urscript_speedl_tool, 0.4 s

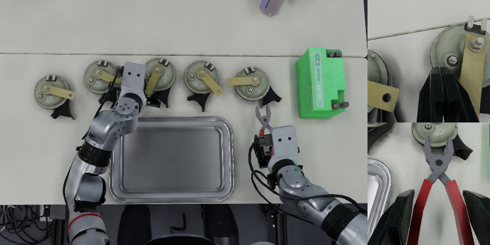R 202 826 117, -10 68 73, 99 -1 16, 52. L -96 862 262, 12 69 71, 98 2 -19, 0. Camera 915, 1 98 18, 100 -1 0

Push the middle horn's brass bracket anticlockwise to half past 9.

speedl(in_tool([-0.034, 0.002, 0.042, -0.47, -0.01, 0.42]), a=5) # right
rq_move(105) # right
speedl(in_tool([-0.012, 0.101, -0.016, 0.00, 0.01, -0.01]), a=5) # left
rq_move(255) # left
